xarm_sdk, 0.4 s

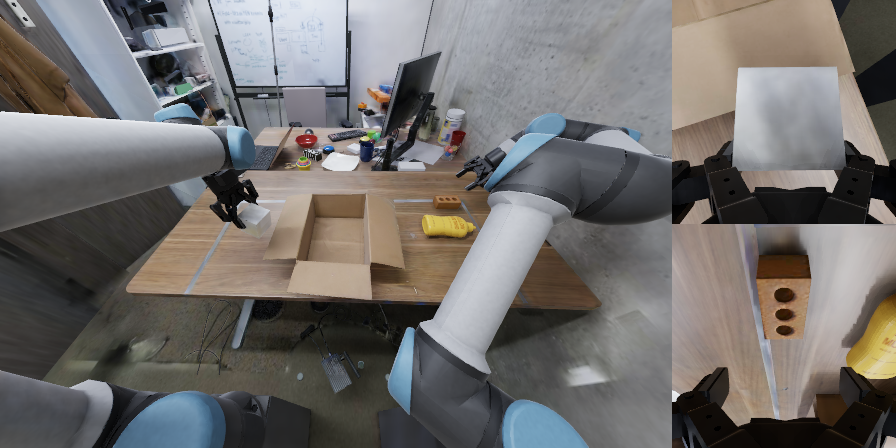R 745 -474 127, 0 65 -76, -100 0 0, 85. L 465 297 193, -14 -31 -94, -94 35 3, 62. Camera 32 17 615, 69 3 -72, 2 -100 -2
right.set_servo_cartesian([744.7, -474.0, 126.8, 179.8, 40.4, -90.3])
right.set_gripper_position(849)
left.set_servo_cartesian([465.2, 296.6, 192.9, 178.3, -19.7, -110.0])
left.set_gripper_position(623)

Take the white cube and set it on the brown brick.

right.set_servo_cartesian([744.6, -473.8, 126.7, 179.8, 40.4, -90.3])
right.set_gripper_position(850)
left.set_servo_cartesian([505.4, 168.7, 259.5, 182.2, -21.3, -92.1])
left.set_gripper_position(222)
